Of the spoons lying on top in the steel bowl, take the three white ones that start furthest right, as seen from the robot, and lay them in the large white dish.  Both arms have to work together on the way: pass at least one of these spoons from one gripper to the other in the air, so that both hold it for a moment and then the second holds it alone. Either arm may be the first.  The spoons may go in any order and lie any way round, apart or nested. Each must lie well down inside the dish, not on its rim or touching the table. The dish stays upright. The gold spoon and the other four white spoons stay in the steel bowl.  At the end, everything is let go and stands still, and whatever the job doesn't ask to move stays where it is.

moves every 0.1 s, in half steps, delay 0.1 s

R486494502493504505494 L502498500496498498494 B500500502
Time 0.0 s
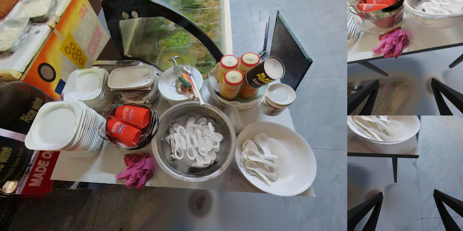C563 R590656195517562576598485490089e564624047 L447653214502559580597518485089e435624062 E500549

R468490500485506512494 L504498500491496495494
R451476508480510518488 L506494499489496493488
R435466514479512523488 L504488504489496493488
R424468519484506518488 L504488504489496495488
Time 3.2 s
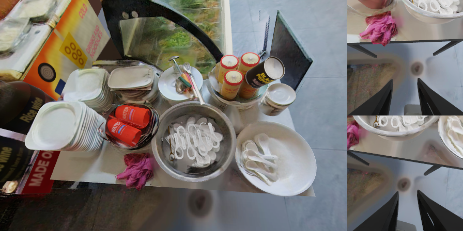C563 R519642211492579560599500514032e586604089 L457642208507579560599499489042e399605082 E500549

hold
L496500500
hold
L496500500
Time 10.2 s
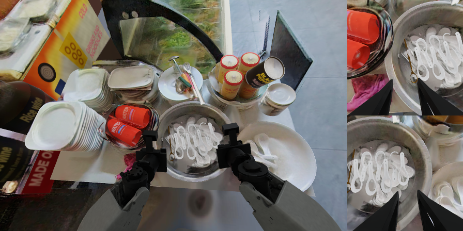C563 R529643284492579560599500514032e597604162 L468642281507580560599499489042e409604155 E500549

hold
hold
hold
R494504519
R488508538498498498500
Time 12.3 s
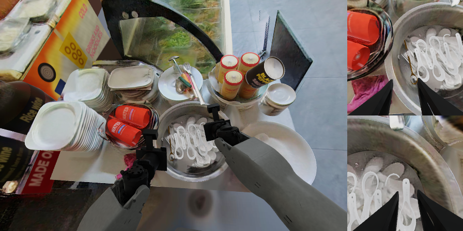C563 R522662309491584553598500518032e582590190 L468642282507580560599499489042e409604156 E500549

R503504510
R501504508
R493504505
R493500505
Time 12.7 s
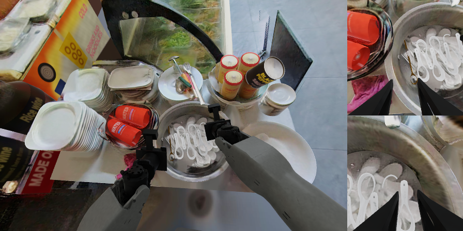C563 R523664311491584554599500516032e581589191 L468642282507580560599499489042e409604156 E500549

R496496502
R496494502
R498494504
R500494504
R498494502
R498494502
R498496502
R500496502
R498496502
R498496502
R498494502
R498494502
R494498503
R493502505
R491508507
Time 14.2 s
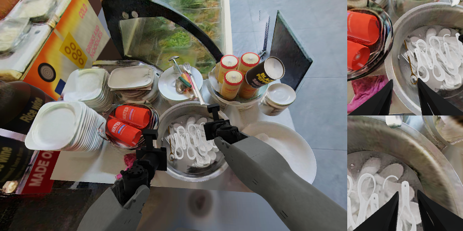C563 R523665311491584554599500516032e580589192 L468642282507580560599499489042e409604156 E500549

R491512507
R493514509
R495514511
R497510508
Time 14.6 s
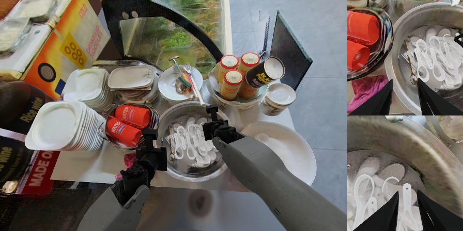C563 R522668312491584554599500517032e577589193 L468642282507580560599499489042e409604156 E500549

R495506509
R497500506502500498494
R496496502502500498494
R496496500502498500488
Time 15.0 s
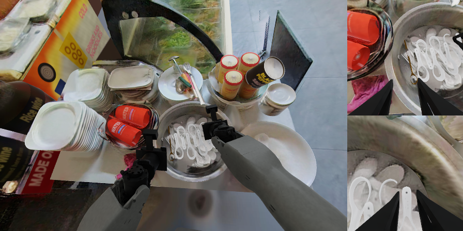C563 R522670313491584554599500516026e575588194 L468642282507580560599499489042e409604156 E500549

R498498500500498500488
R500498500500500498488
R500496500500500498491
R498496500500500500495
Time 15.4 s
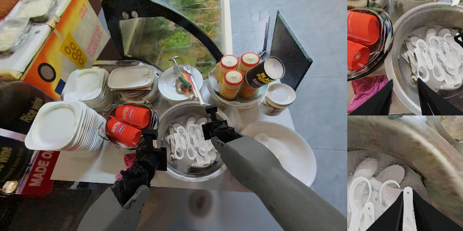C563 R522670313492584554599499516015e575588194 L468642282507580560599499489042e409604156 E500549

R498496500500500500495
R504486498500500500495
R508474497500498500504
R508456497
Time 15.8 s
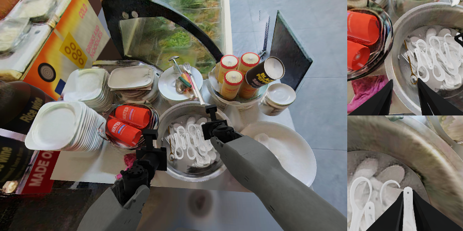C563 R520667313491583554598499518015e577588193 L468642282507580560599499489042e409604156 E500549

R520450500
R525438491
R520430482
R520428461
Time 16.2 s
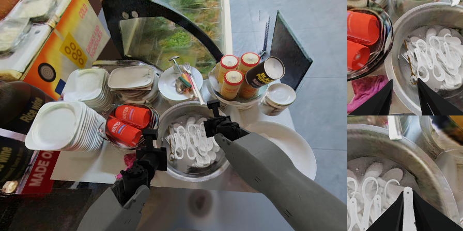C563 R523655312491583555598499517015e585588191 L468642282507580560599499489042e409604156 E500549

R526432445
R519464459e556500477
R514496480e529494493
R510504499
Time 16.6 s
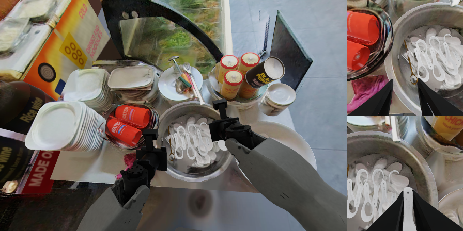C563 R527648303492584553598499517015e593590187 L468642282507580560599499489042e409604156 E500549

R500492504
R498490504
R498490504
R498490504
R500490504
R500492504
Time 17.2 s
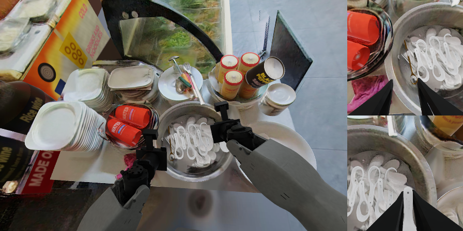C563 R527648304492584554599499517015e594589187 L468642282507580560599499489042e409604156 E500549

R500496502
hold
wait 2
R522498495
R541498493500502500500
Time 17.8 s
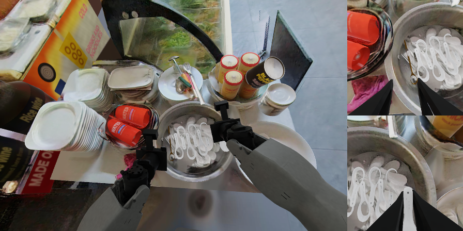C563 R527647304491584554598499518015e596589186 L468642282507580560599499489042e409604156 E500549

R565498488
R587502488500504498500
R571508486e559480487
R567510484498504498500e557476487
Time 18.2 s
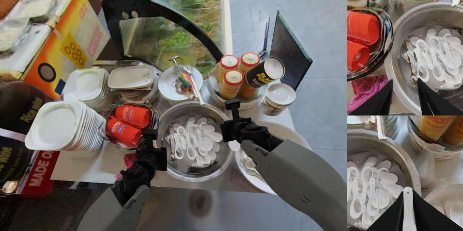C563 R540647303492583555599499515015e604587184 L468642282507580560599499489042e409604156 E500549

R569500486
R578490493
R556492495502502500500
R564498493
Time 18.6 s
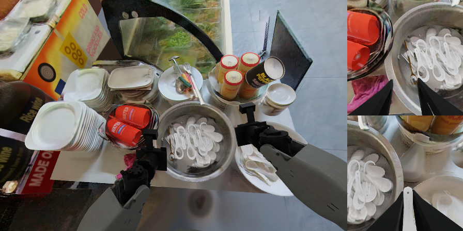C563 R551647300492583555599499515015e613584181 L468642282507580560599499489042e409604156 E500549

R567500488500504500500e548476484
R575500485e554470482
R563502489
R566498494
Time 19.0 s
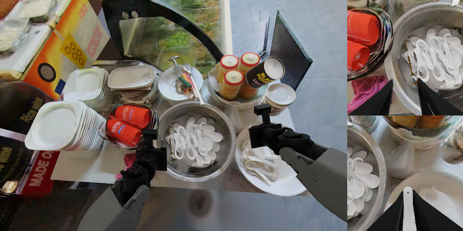C563 R562648297493584554599500514015e621581177 L468642282507580560599499489042e409604156 E500549

R568496492500504500500
R575496489
R559498491
R565508488500504498500
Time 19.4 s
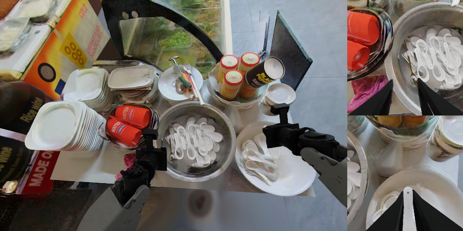C563 R574646297493583555599500512015e628578174 L468642282507580560599499489042e409604156 E500549

R565514486e532478482
R575520483500504498500e536478480
R561514487
R551530492
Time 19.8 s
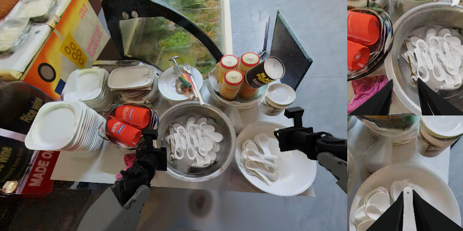C563 R585650294495583555599499510015e632576171 L468642282507580560599499489042e409604156 E500549

R540548495
R539562491
R527570489496502498500
R511566491
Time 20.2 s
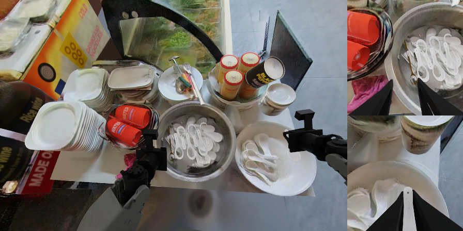C563 R594658294496583556600499509015e633576170 L468642282507580560599499489042e409604156 E500549

R497554494
R493542495
R498534496
R500528496
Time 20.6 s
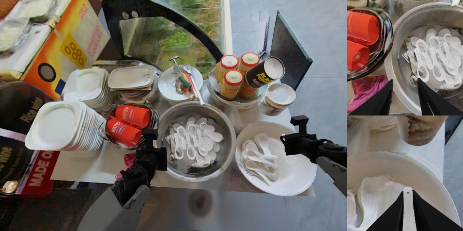C563 R593667294496583555600499509015e630578170 L468642282507580560599499489042e409604156 E500549

R500524496
R497522494
R495520495 L500496500
R495520495
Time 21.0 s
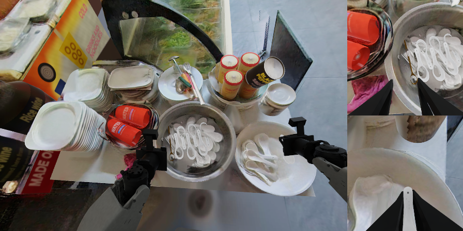C563 R594670294496583555600499508015e628580171 L468642282507580560599499489042e409604156 E500549

R497520494
R497518494e489512495
R497512494e491510493
R495510491
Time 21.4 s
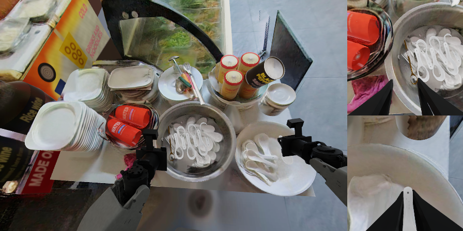C563 R594673294496583556600499509015e627581171 L468642282507580560599499489042e409604156 E500549

R497506492
R500502496
hold
hold
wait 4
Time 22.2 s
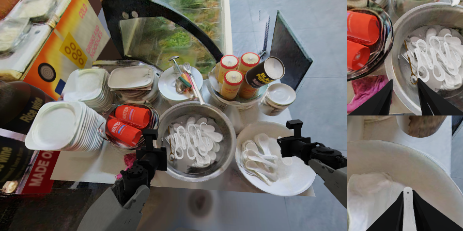C563 R594673294496583555600499509015e627582171 L468642282507580560599499489042e409604156 E500549

hold
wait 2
R500498500500502500525
R500498500500502500525
R500500498500500500517
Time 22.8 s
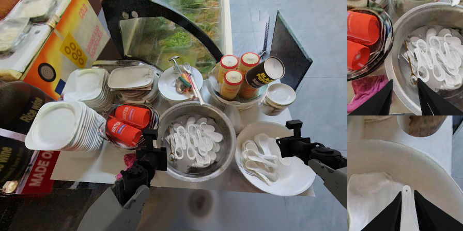C563 R593673294496583555600499509037e626582171 L468642282507580560599499489042e409604156 E500549

R500500498
hold
hold
hold
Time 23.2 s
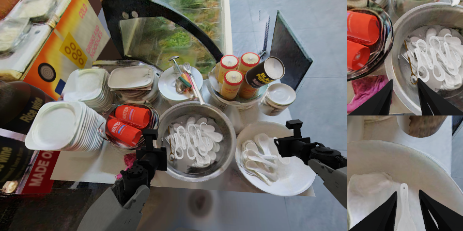C563 R593673294496583555600499509038e627582170 L468642282507580560599499489042e409604156 E500549

R500480500
R500460500
R496436500
R502420502
R478418503502500500494
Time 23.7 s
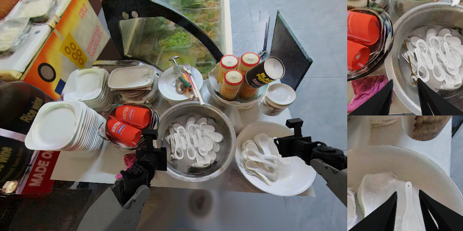C563 R591665293496584554600499509038e629580169 L468642282507580560599499489042e409604156 E500549

R452418506502500500494
R428440504502498502488
R412462504502496504492
R418474504
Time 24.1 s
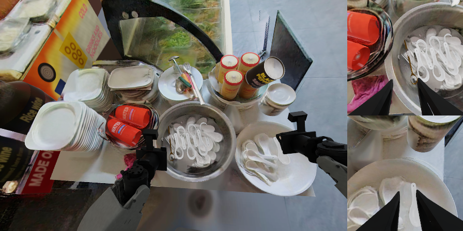C563 R582653294497583556600498508024e630579170 L468642282507580560599499489042e409604156 E500549

R420480501
R417482500
R420480503
R416482502500496502500
